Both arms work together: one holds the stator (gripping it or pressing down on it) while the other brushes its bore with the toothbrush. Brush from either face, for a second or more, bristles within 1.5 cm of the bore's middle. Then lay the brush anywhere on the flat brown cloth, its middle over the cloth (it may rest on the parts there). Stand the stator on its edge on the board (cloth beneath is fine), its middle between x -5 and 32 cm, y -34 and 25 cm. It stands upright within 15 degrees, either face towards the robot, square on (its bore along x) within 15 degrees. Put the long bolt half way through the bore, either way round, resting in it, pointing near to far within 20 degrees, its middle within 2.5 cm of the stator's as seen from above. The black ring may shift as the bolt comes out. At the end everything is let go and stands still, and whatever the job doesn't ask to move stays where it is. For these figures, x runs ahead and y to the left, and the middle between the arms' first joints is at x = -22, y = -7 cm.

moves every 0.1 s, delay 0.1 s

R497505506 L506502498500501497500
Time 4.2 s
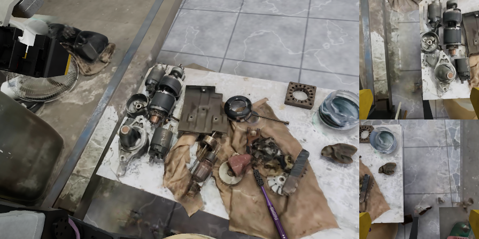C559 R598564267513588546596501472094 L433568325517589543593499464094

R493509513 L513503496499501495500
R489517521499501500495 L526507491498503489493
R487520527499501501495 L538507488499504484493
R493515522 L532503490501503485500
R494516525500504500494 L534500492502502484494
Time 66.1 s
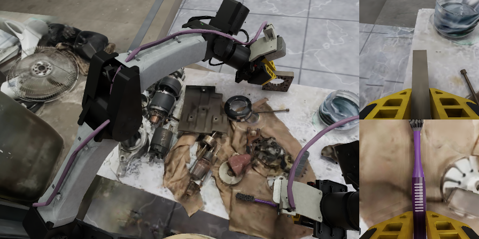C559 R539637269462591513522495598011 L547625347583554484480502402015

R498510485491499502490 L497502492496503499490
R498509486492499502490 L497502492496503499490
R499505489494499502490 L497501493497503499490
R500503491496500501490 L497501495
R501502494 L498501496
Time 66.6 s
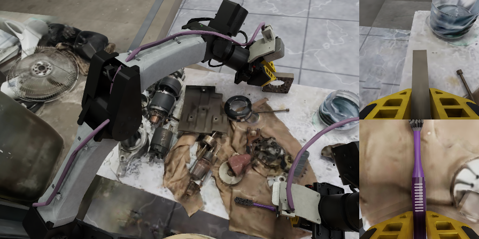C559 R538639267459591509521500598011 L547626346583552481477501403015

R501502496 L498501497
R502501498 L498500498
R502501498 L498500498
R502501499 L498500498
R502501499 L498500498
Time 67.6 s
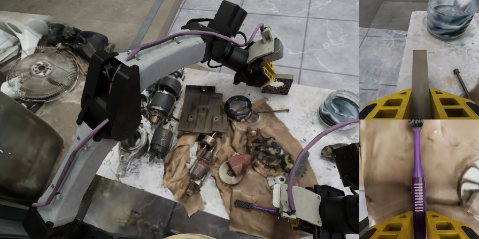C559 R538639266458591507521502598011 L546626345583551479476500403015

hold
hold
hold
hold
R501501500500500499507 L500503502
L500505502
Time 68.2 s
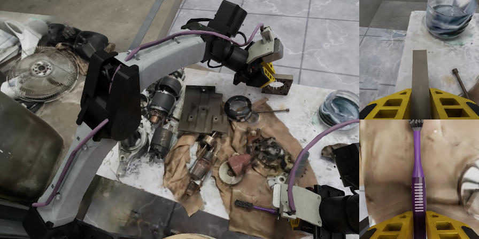C559 R538639266458591507521502598011 L546626345583552479476499403015

R500500500500500499522 L500506501
R500500500500500500521 L500506501
R499499502501500501513 L500506501
R499499505 L500506502
R499499505 L501506502
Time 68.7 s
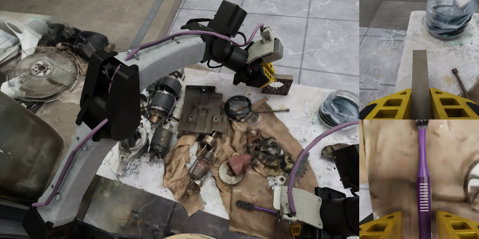C559 R539639265459591505521504598032 L546626345583552479476500403015

R499499505 L501506502
R499499504 L501506501
R499499503 L500506502
R499499502 L500506502
R498499501 L500506502
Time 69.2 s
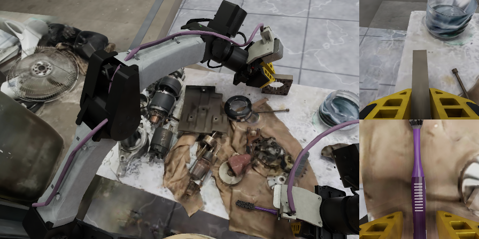C559 R539640266460592507521502598032 L546626345583552479476500403015

R498499500 L501506502
R498499499 L501505502
R498499499 L501505502
R498499499 L500505502
R498499499 L500505502
R498499499 L500505502
R498499499 L501505501
R498499499 L501505501
R498499499 L500505501
L500504501
L500505501
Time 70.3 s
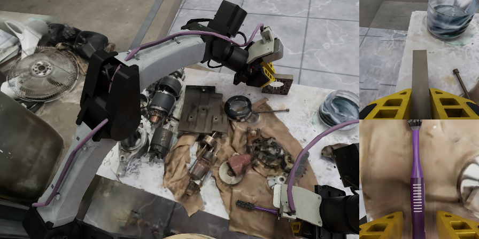C559 R539639266460591507521502598032 L546626345583551480476500403015

L500504500
L499504500
L499504500
L499504500
L500504499
R500495500 L500502499499500501506
R500490501 L500500500
R500475502 L499500500499500501525
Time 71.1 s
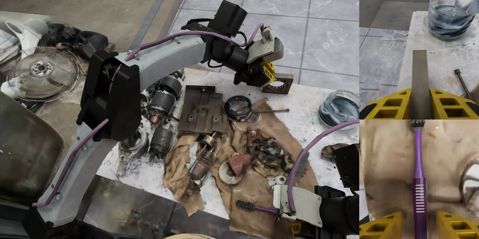C559 R539639265459591506521503598032 L547626345584551480477500403015

R500461504 L498500499499500501525
R501452515504499498500 L495491498499500501516
R503452522503497496500 L494475498
R503468515501497495500 L496469497500502497500
R506482520500496492500 L489459499500502496500
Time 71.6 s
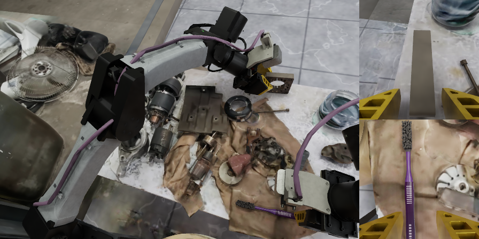C559 R538625271459591509520500598032 L546632346581555481479498402039

R509494524499495490500 L483449501501502495500
R510496536500494488500 L478440503502502494500
R509493543503493487500 L469432502502501493500
R507494529503495490500 L478431500503502491500
R507495527503494489500 L474430497504502490500
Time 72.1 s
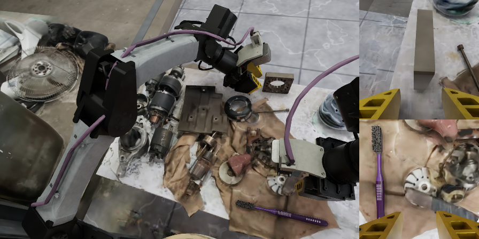C559 R540622283467594506517499599032 L538630348579558482482494402039

R509496529502494489500 L472433496504503490500
R507496529503494490500 L475440493502503490500
R508496533504494489500 L472438497503503489500
R508496532503493488500 L468437497503502489500
R508494540503493487500 L463435495503503490500
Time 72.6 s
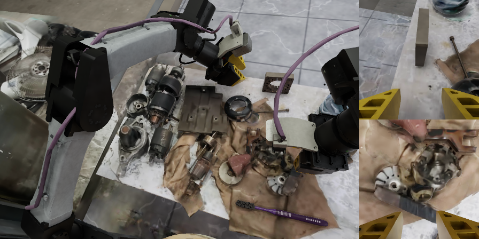C559 R542621294475596507511496599032 L527623350580558485485495401039

R507496532503494489500 L470437494503503490500
R508497528502494489500 L470437493504503489500
R509497527501494489500 L467440490503503490500
R508497535502494488500 L463441488502503490500
R507498528502494490500 L470443491502503490500
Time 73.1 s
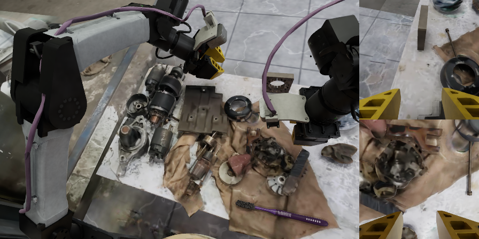C559 R544620308483598509505492600032 L513616352581557488487496401039

R507503528501495490500 L470443490502503490500
R508506529500495491500 L473445488502503490500
R507507533501495491500 L473446485502503491500
R506507523500496493500 L480449486502503491500
R507507516499497494500 L486451486502504491500
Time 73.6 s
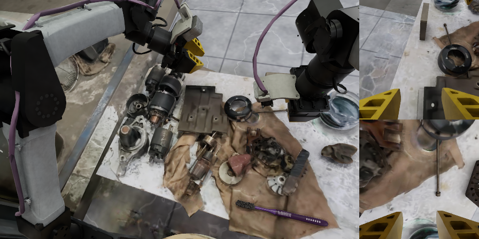C559 R545621321490599510501490599032 L501610354582556490490496401039

R507506514500498495500 L492455485502504491500
R507507516500498495500 L494456485502504491500
R506509514500498496500 L495455487503503490500
R506508512500499496500 L495454488503503490500
R506507510500499496500 L496454488503503490500
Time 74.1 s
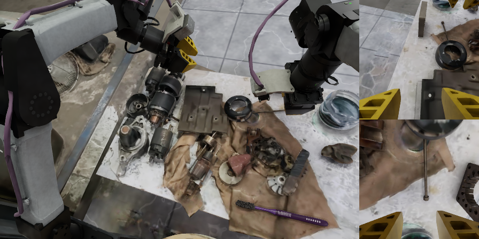C559 R545624326491599509499490600032 L497609354582556489490496401039

R506504508501499496500 L497455487503503491500
R506504509501499496500 L499455487503503491500
R507504509501499496500 L500455487503503491500
R507505511501499496500 L500455488503503491500
R507505508500499496500 L500455488503503491500
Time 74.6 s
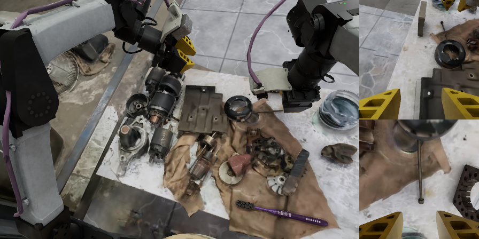C559 R545625329491599509498490600032 L496608354582556489490495401039

R507504505500499497500 L500458490504503491500
R507502503500499497500 L501466493504502492500
R507501503501500497500 L501479496502501495500
R507501503501500497500 L501493498
R507501503501500497500 L500502500
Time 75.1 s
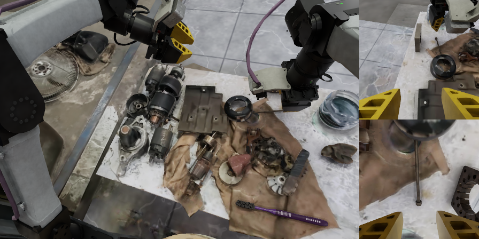C559 R545626330492599509498491600032 L496596351587549489487500401039

R507501503501500497500 L500505500
R506501503 L500505500
R504501503 L500505501
R501501503 L500504501
R499500502 L500504501
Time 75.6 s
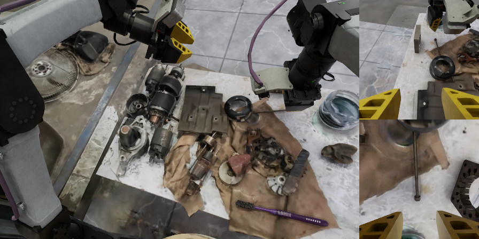C559 R547627330494599509497491600032 L496596351587548488487500401039

L500504501
L500504501
L500504501
L500503501
R499505501499500502500 L500503501
R499511500497499503500 L500502502
R499520500494499505491 L500502502
R499526498492499506491 L500502502
